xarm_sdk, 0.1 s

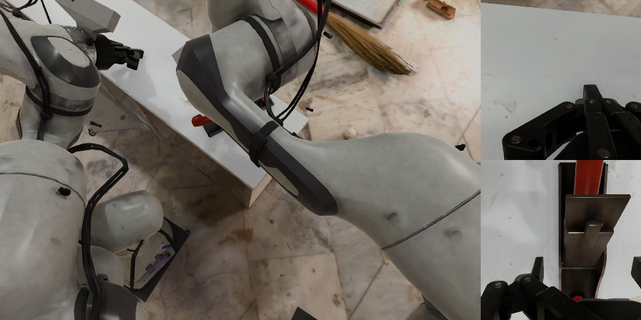R 389 206 473, -1 -1 -100, 48 88 -1, 88. L 386 506 454, 68 0 -74, 0 -100 0, 0. Camera 116 31 1035, 27 17 -95, 53 -85 0
right.set_servo_cartesian([389.5, 206.1, 473.0, -179.4, -0.3, 151.2])
right.set_gripper_position(850)
left.set_servo_cartesian([385.7, 505.7, 454.5, -179.8, -42.7, 0.0])
left.set_gripper_position(0)

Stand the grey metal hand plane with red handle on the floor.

right.set_servo_cartesian([383.7, 198.1, 458.0, -179.9, -0.3, 151.4])
right.set_gripper_position(812)
left.set_servo_cartesian([383.8, 504.4, 444.8, -180.2, -42.0, 0.3])
